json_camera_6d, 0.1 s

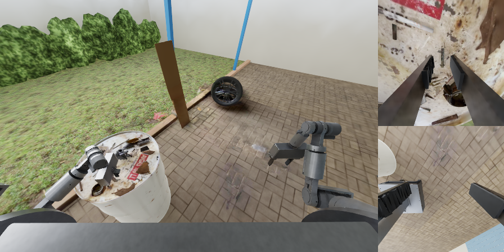R 541 225 777, 3 73 68, 100 -2 -2, 96. L -475 340 839, 1 73 69, 9 68 -73, 26. Base. Camera 850, 0 -73 -69
{"right": {"position": [0.541, 0.225, 0.777], "rotation": [-0.002, -0.679, 0.734, 1.000, -0.022, -0.018], "gripper": 0.096}, "left": {"position": [-0.475, 0.340, 0.839], "rotation": [0.996, -0.066, 0.062, 0.091, 0.682, -0.726], "gripper": 0.026}, "base": [0.000, 0.000, 0.000]}

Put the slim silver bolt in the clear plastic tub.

{"right": {"position": [0.541, 0.225, 0.777], "rotation": [-0.002, -0.679, 0.734, 1.000, -0.022, -0.018], "gripper": 0.096}, "left": {"position": [-0.476, 0.348, 0.845], "rotation": [0.997, -0.060, 0.056, 0.081, 0.683, -0.726], "gripper": 0.024}, "base": [0.000, 0.000, 0.000]}
